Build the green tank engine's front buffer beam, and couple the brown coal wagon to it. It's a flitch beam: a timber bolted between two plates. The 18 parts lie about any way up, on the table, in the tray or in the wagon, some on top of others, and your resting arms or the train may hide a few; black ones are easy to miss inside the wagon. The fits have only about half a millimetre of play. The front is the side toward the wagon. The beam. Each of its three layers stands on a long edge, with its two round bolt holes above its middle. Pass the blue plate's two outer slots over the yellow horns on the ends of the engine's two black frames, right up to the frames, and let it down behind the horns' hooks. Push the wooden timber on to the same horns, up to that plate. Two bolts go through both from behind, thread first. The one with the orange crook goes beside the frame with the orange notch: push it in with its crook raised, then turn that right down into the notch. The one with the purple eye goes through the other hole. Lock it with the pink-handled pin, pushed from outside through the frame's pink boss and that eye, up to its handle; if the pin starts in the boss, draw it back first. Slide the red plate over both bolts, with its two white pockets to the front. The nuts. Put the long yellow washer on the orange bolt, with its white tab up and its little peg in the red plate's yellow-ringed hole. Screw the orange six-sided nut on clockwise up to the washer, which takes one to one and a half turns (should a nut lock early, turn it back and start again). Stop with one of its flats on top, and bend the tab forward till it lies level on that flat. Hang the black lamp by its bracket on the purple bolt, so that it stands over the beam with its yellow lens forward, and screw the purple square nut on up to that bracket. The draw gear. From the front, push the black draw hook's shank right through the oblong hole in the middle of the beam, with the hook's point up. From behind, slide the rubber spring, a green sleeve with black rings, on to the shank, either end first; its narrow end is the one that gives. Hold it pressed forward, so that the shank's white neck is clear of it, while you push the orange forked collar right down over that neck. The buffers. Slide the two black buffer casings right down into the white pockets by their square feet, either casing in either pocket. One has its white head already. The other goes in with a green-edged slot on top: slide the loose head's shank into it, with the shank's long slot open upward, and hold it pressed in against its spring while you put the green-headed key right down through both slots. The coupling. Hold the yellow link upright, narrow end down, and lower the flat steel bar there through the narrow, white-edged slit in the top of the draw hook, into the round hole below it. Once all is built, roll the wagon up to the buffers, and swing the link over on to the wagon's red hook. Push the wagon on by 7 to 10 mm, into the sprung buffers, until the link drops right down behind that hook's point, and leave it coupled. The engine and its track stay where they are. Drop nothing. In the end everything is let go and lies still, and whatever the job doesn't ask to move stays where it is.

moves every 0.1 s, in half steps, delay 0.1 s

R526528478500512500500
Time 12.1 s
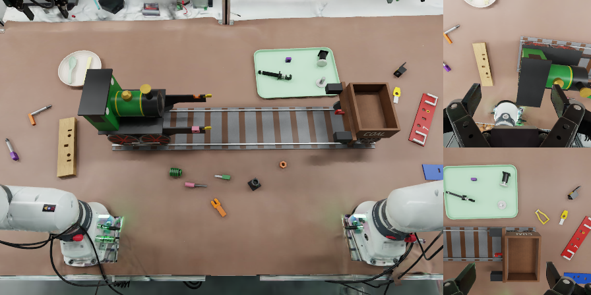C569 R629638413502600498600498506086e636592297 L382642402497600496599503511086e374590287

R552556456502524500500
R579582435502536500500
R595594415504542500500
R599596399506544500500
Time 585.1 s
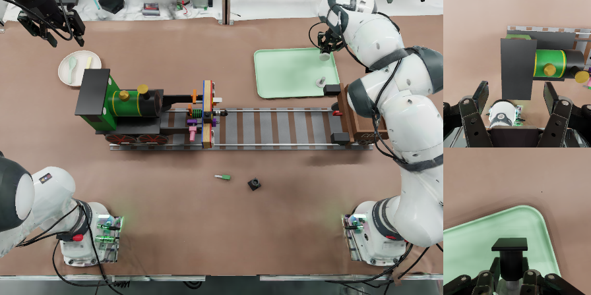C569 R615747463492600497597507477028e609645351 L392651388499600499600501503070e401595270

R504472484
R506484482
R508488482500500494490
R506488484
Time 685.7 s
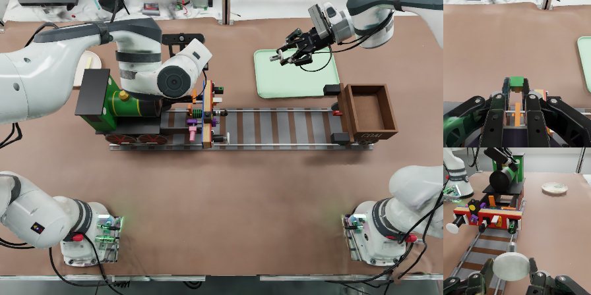C569 R549695413415551484481499598046e655608328 L472686401497571570600502503015e387592290

R394540473506522516490
R390550479506522518490
R394564489506518522490
R398572497504516524490
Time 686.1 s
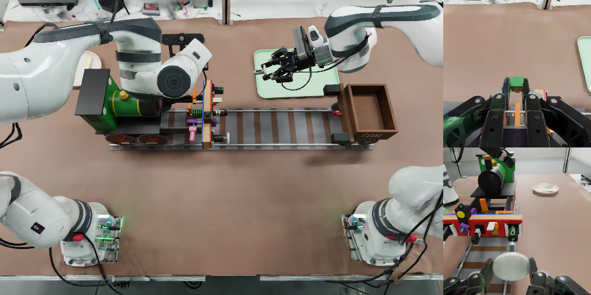C569 R535704404412548495494500600046e653608329 L472686401497571570600502503015e387592290

R410582509504512524490
R420586519504510524490
R426580529504508522490
R426570541504506518490
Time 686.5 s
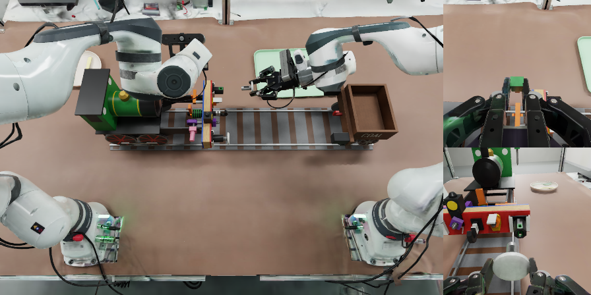C569 R525719397411545500501501600046e654620341 L472686401497571570600502503015e387592290

R420542551506506516490
R414518553508506512490e465592556
R428498551508506508490
R446488548508504506490
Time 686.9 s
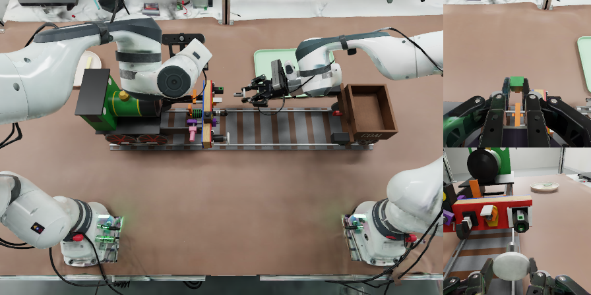C569 R517730397408540501502502600046e655636351 L472686401497571570600502503015e387592290

R464482546508504506490
R476482544508504506490
R480484542508504506490
R480486540506504506490
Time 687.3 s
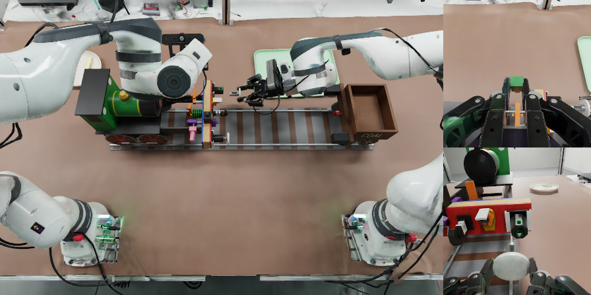C569 R514730397408540501502502600046e652638352 L472686401497571570600502503015e387592290

R480486538506504506490
R480486538506504506490
R480486538506504506490
R480486538506504506490
R480486538508504506490
R480488536506502506490
R482492526506502506490
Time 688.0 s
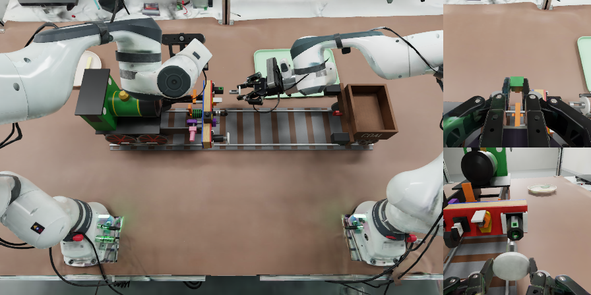C569 R513729400408539503503501600046e652638353 L472686401497571570600502503015e387592290

R486496518
R488498516
R490498516
R490498516
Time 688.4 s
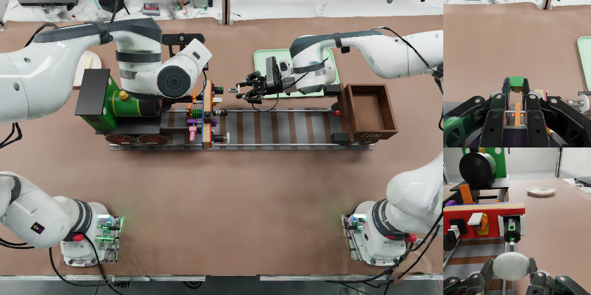C569 R512729400408539503503500600046e652639353 L472686401497571570600502503015e387592290

R490496516
R490496516
R490496516
R486498512506500504490
R480500510508498504490
R480500508508498504490
R478502506508498504490e506544516
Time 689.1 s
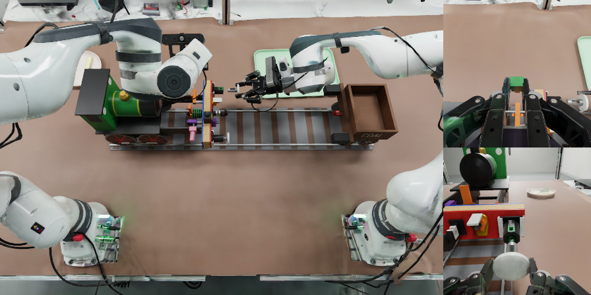C569 R512729401407538503503498600046e652640353 L472686401497571570600502503015e387592290

R476502504510498504490e510554518
R480502504510498504490
R486502506508498506490
R492500510506500506490
